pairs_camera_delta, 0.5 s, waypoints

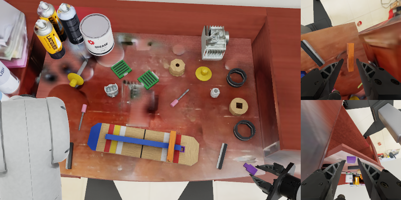R 357 244 934, -54 -16 83, -65 70 -29, 40. L -368 121 932, -20 27 94, -87 -49 -4, 41. Camera 972, 0 -38 -93

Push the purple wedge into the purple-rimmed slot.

R: position x=+0 y=-2 z=+2 rotation rx=+0.2 ry=+0.3 rz=+0.2 grip=-40 | L: position x=+0 y=+0 z=+0 grip=+1
